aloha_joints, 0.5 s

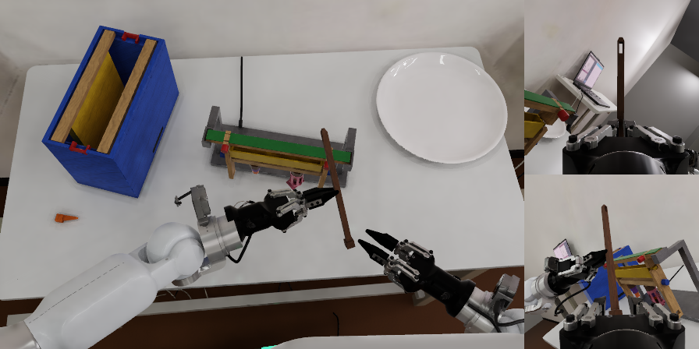R joints -93 56 38 103 50 -8 -51, 365 -170 206, 61 79 -8, 68 -57 -47, 34. L joints 31 -49 36 -97 -82 -2 29, 433 -104 264, 29 -96 8, -75 -17 65, 10. Camera 108 26 1081, 40 -1 -91, -2 -100 0
[0.548, -0.852, 0.637, -1.697, -1.423, -0.033, 0.512, 0.11, -1.629, 0.976, 0.671, 1.794, 0.881, -0.139, -0.892, 0.38]

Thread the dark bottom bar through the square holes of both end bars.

[0.597, -0.921, 0.557, -1.442, -1.463, -0.141, 0.929, 0.00, -1.355, 0.908, 0.506, 1.531, 0.905, -0.164, -1.177, 0.38]
